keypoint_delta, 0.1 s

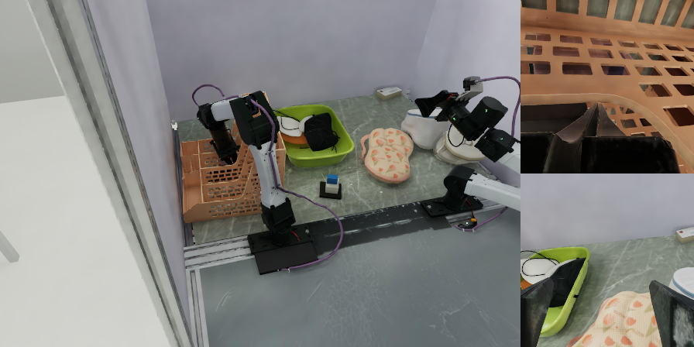R 549 622 1033, -33 -19 92, 90 23 37, 90. L -102 873 1001, 18 96 22, 90 -25 36, 0. Camera 923, 0 67 74, 100 1 0

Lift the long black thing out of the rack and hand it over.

R500500500496499499504501501 L501497497492501503491500504
